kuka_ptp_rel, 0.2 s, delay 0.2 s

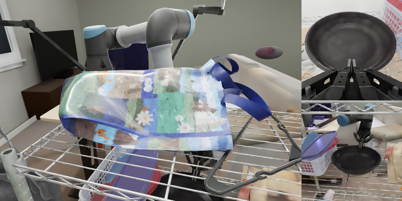R joints -122 -10 84 -184 -139 64, 542 -402 54, -22 -75 -62, -96 27 1, 1. Camera 486 -923 559, -19 90 -39, 98 20 0

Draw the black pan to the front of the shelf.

PTP_REL {A1 1.69, A2 -1.07, A3 1.11, A4 2.04, A5 0.49, A6 2.70}
GRIP(0.2)
